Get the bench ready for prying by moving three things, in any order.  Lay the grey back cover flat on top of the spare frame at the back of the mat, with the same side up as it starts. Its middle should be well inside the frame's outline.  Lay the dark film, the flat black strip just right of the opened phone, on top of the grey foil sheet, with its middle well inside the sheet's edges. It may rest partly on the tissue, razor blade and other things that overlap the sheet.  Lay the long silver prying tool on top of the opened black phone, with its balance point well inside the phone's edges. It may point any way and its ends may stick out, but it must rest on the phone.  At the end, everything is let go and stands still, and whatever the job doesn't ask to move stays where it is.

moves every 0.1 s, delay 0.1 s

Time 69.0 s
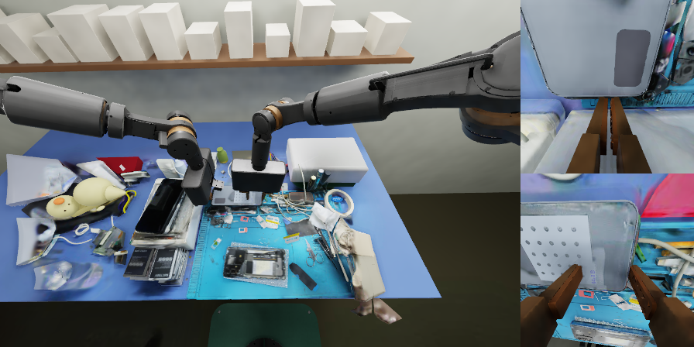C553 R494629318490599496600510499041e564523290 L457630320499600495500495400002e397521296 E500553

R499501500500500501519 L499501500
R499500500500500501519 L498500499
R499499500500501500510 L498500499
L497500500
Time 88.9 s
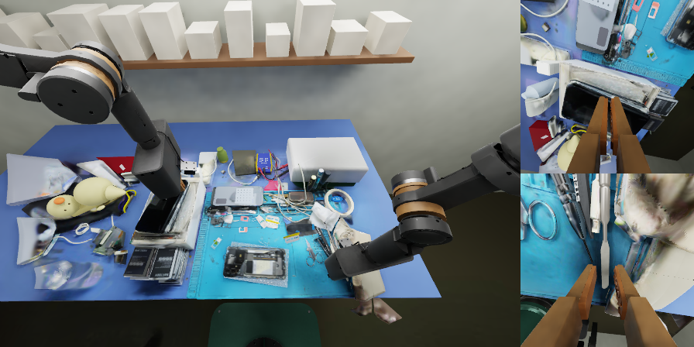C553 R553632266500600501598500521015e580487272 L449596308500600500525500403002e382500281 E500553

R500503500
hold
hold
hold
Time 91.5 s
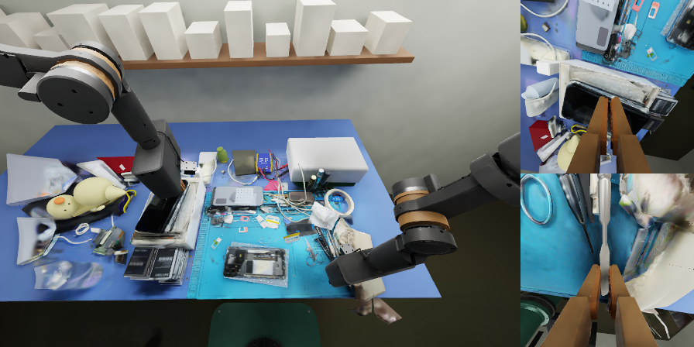C553 R554633263500600501597500523006e576487270 L449596308500600500525500403002e382500281 E500553

R500499493
R499497496500496500500
R498495497500493500500
R497491499500495501500
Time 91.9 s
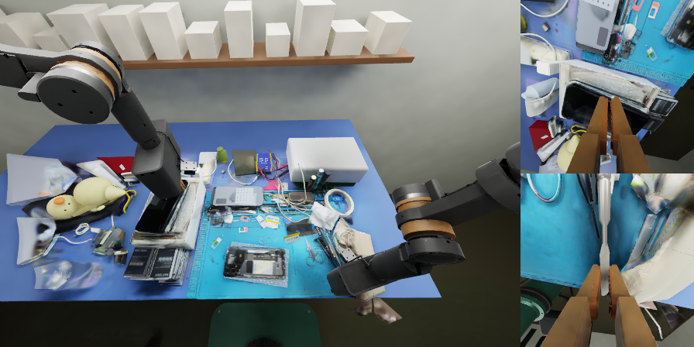C553 R553632260500600501596499530006e575485268 L449596308500600500525500403002e382500281 E500553

R497487500
R498492500
R498492500
R498488499
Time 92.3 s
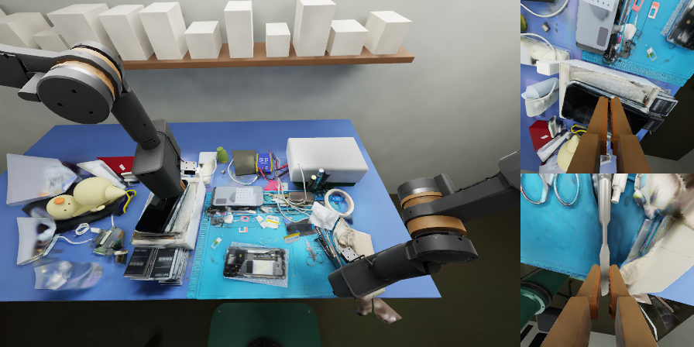C553 R552627260500600501595500531006e580483267 L449596308500600500525500403002e382500281 E500553

R497487500
R498491500
R499497500
hold
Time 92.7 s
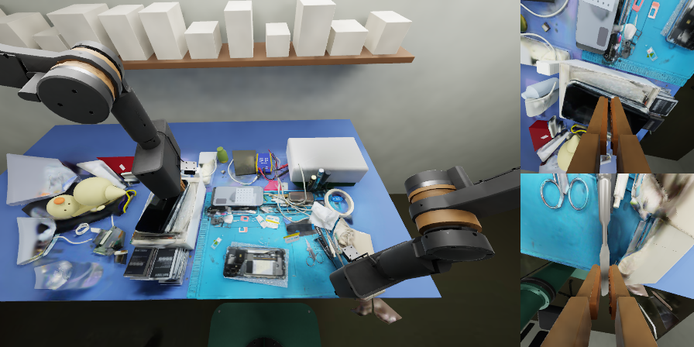C553 R552624260499600501595500531006e582481266 L449596308500600500525500403002e382500281 E500553

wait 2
R495501503500496499500e497504504
R483506509500487497500e488512512
R466510514499477495500e478522519
R449511514498470495500e470531524
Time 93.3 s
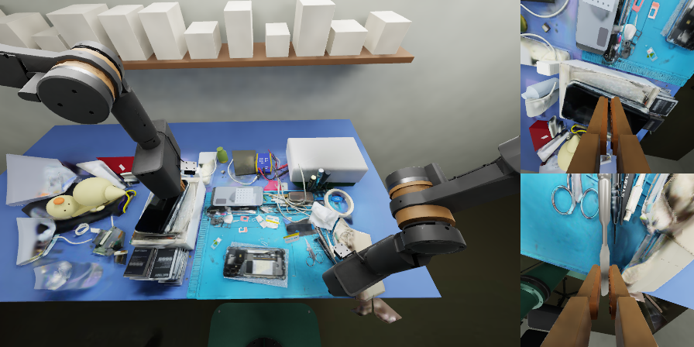C553 R545626264505600501587495549006e578486270 L449596308500600500525500403002e382500281 E500553

R435509508497468497500e467536524
R430505499496471499500e467538521
R434501493495475500500e471536516
R446497489494481500500e476530511
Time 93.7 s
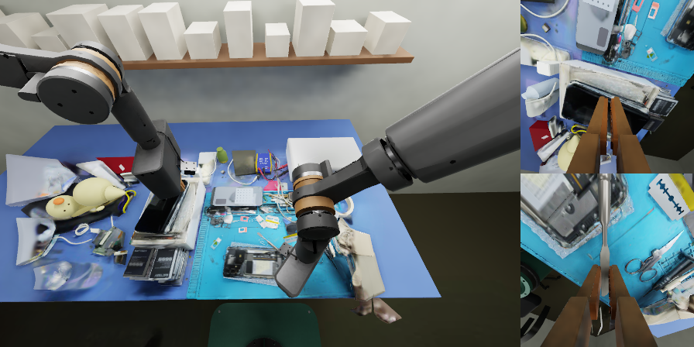C553 R517627265508600499556496583006e566499278 L449596308500600500525500403002e382500281 E500553

R466497491496490501500e486519506
R487499496498496501500e495507502
R498500499
hold
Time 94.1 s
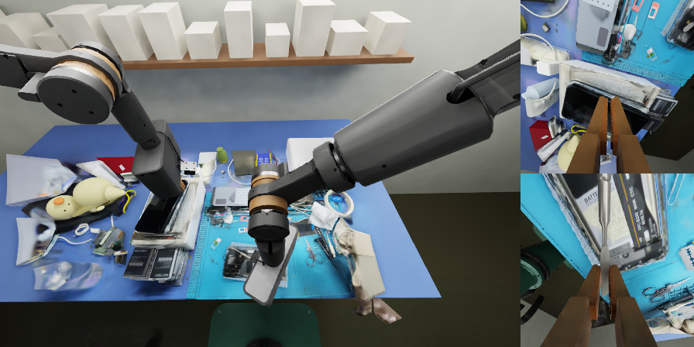C553 R509627263508600496548500588006e561506280 L449596308500600500525500403002e382500281 E500553

hold
hold
R500506500501501500500
R500511500
R500509500
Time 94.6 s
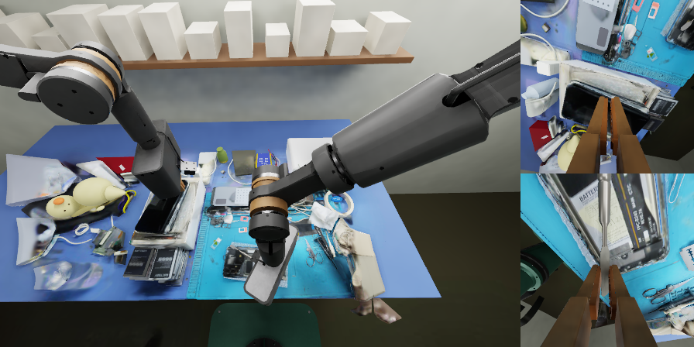C553 R509629263508600496549499587006e560506280 L449596308500600500525500403002e382500281 E500553

R500505500
R499504500
R500503500
R500503499
